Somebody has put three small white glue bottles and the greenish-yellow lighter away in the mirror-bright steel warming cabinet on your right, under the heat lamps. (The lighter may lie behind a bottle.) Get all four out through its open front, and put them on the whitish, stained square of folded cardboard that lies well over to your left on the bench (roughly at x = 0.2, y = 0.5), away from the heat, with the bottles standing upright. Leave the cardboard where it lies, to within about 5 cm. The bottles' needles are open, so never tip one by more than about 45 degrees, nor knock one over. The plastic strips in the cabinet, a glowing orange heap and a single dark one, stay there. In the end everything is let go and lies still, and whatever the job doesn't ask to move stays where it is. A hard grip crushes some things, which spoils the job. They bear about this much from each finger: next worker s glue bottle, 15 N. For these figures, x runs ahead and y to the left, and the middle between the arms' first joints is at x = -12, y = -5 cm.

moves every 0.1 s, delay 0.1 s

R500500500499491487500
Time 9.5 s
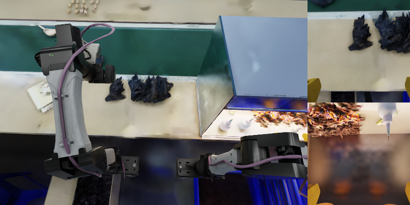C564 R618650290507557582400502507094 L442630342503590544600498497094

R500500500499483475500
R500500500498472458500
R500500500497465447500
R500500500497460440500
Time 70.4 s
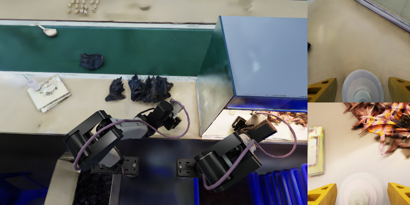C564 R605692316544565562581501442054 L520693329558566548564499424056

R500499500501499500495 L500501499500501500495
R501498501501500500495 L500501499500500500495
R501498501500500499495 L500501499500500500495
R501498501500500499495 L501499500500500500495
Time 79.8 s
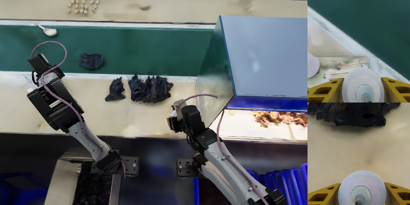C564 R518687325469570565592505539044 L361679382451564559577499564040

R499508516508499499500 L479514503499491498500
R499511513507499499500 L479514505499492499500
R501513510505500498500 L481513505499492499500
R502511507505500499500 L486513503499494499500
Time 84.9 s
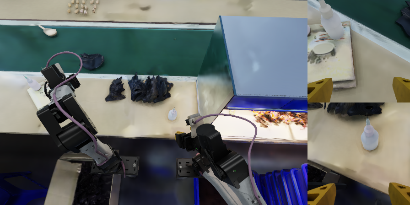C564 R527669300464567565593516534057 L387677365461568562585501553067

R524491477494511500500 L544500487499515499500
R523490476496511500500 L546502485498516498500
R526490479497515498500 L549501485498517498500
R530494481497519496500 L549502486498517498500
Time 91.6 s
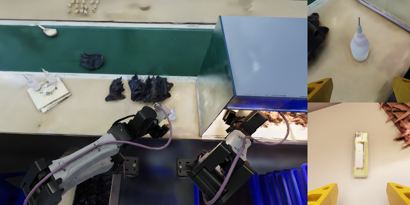C564 R592687326530565570591502460053 L504678316559565548565498424067

R508513516 L519517519
R511514520502501498500 L523517522
R515511522503502497500 L525513524503501497500
R515502517504503495500 L520501520505501495500
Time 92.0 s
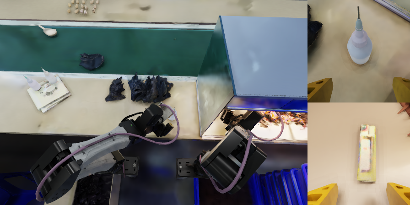C564 R592695330525568568593504462053 L508686320555570545565498424067

R516499517504503495500 L520499519505501495500
R515498515504504495500 L520498518505501495500
R513503515503504497500 L519503517503501496500
R510503510502504498500 L516499515503501496500
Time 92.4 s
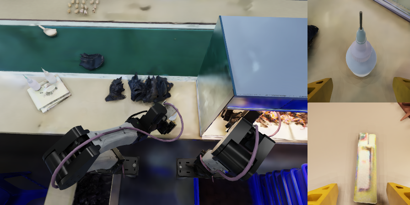C564 R594697335526567570593502463053 L512691324555569546565499424067

R509501508502504498495 L516494515504501495495
R509499507502503498495 L517491515504501495495
R509500506502503498495 L516494514504501496495
R508502505501503498500 L515495512503501497500
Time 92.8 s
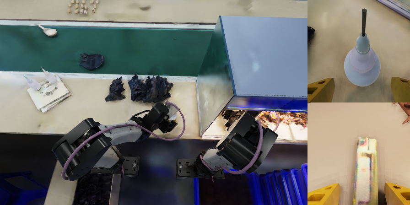C564 R596698337527566570593502462047 L515693326556568547565499424062

R507502505501503499500 L514496511503501497500
R506502505501503499500 L514495511503501497500
R506502505501503499500 L514496511503501497500
R505502503501503499500 L512494510502501497500
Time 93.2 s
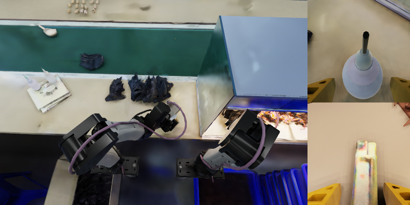C564 R597699339527565571593501463046 L516695328556568547565499424061

R505502501500503500500 L510493509502501498500
R504502499500503500500 L509492507502501498500
R503502499500503500500 L508493506502501498500
R503502498499503500500 L507494505
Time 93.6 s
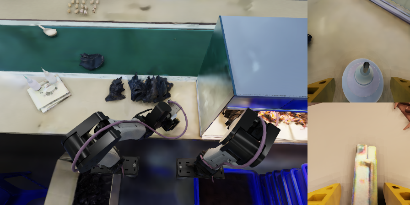C564 R597699340528565571593501463046 L517695328557567548565499424061

R503502498499503500500 L507495505
R502502498499503500500 L506495504
R502502499 L504497503
R501502499 L502499501
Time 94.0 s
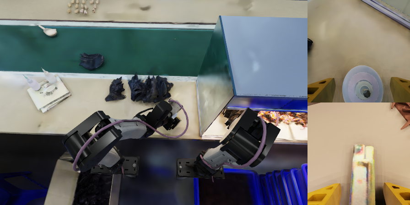C564 R598699339529565570592501461046 L518693330558566548565499424061

hold
R499501499
R499501499
R499501499
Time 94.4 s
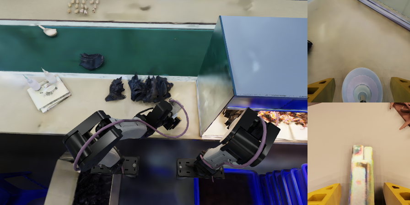C564 R598699339530564570592501460046 L519693330558566548564499423061

R499501499
R499501499
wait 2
R499501499500500501495 L500500500500500500495
R499501499500500501495 L500500500500500500495
R499501499500500501494 L500500500500500500494
R499501499500500501494 L500500500500500500494
R499501499500500501494 L500500500500500500494
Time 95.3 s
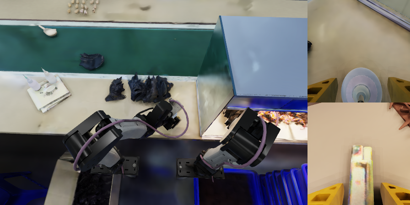C564 R598699339530565570592501460037 L519693330558566548564499423053

R499501499500500500494 L500499500500500500494
R499501499500500500494 L500500500500500500494
R499501499500499500494 L500500500500500500494
R499501499500500500494 L500500500500500500494
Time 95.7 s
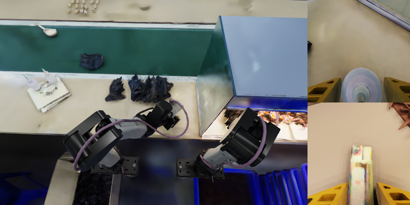C564 R598699339530565570591501460029 L519693330558566548564499423045

R499501499500499500494 L500500500500500500494
R498501499500499500494 L500500500500500500494
R499501499500499500494
R498501500500499500495
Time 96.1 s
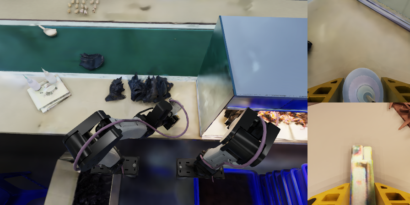C564 R598699339530565570591501460025 L519693330558566548564499423040

R498501500500499501495
R498501500500499501507
R498501499 L500500500500500500507
R498495500 L499492500
R497489500 L499485500
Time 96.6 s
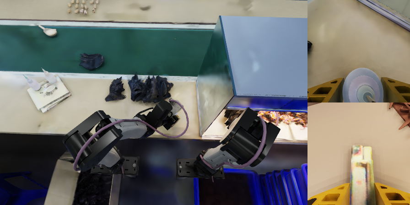C564 R598699340530565570592501460025 L519693330558566548564499423040

R496482492501501501500 L489478501499497500500
R495476485503503500500 L480472502500495500500
R495474479505505499500 L470477502499492500500
R495476476505506499500 L465486501497491501500
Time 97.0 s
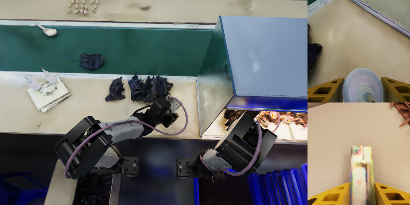C564 R595696336529565570592502460025 L516686331558564550567499425040

R495480475505507500500 L463495500496491502500
R496482476505507500500 L462501497495491503500
R498486483504506500500 L472506494495494503500
R499487486503505501500 L475509492495495503500
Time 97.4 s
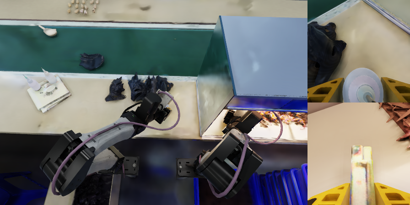C564 R592690327534561571589504454025 L506680334552564557575498433040

R499488488502505501500 L477510492495496503500
R499488488502505500500 L476509493496496502500
R499488489502504500500 L479506493497496502500
R500492492502504500500 L486507493497498501500
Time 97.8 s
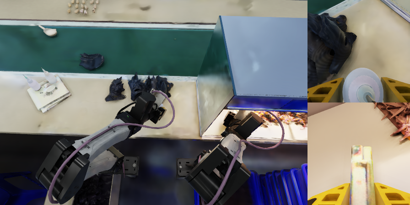C564 R591688324535561571588505452025 L500681334549565558578498437040

R501493493502504500500 L489508492497499502500
R501493494502503500500 L488508493497498502500
R502490494502503499500 L487507493498498502500
R503488494503504498500 L486506494498497501500
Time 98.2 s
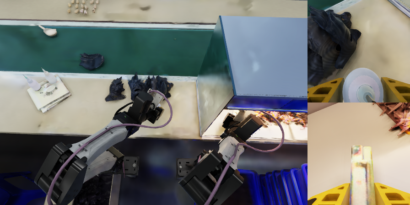C564 R590688322535562570587507451025 L498681334547566558579497439040

R502488494503504498500 L486507495498497501500
R502490496502503499500 L489507494498498501500
R503492497502503499500 L492507493
R504494499 L495507493
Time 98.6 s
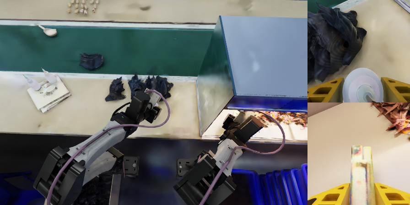C564 R589687320536561570586507449025 L495680335546566559581497441040

R505492500502502498500 L496507494
R506491501502502497500 L496507494
R506491501502502497500 L496507494
R506491501502502497500 L496506495
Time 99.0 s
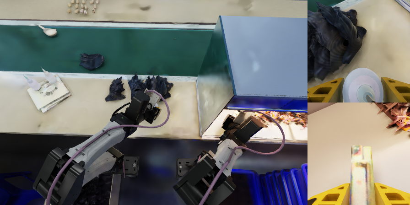C564 R589687320536562570586508449025 L495681334546567559581497441040

R505492501502502498500 L498503497
R505494501
R504495501
R504496501
